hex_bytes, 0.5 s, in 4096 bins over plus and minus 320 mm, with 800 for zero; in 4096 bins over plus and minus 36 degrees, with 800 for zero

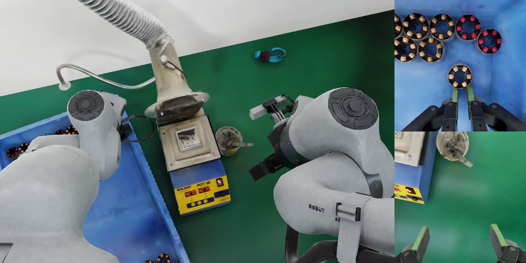R 177 720 337, -11 97 20, 86 -1 51, 90. L -245 874 473, -9 96 26, 88 -5 47, 16. Camera 893, 0 86 51, 100 0 0

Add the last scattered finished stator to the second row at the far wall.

8008008008008008000108EE801847893802800D18
